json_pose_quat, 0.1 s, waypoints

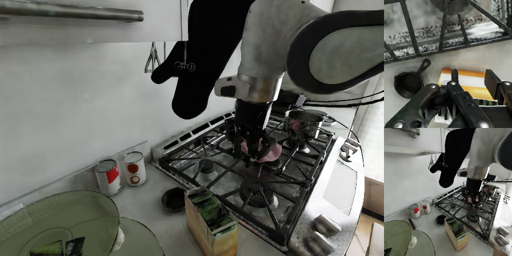R 475 191 222, 8 -2 -100, -98 17 -8, 39. Camera 274 561 503, 65 -62 -43, -69 -72 -1
{"arm": {"position": [0.475, 0.191, 0.222], "rotation": [0.025, -0.645, 0.763, -0.033], "gripper": 0.039}}

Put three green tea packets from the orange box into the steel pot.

{"arm": {"position": [0.503, 0.254, 0.205], "rotation": [0.009, -0.629, 0.777, -0.009]}}
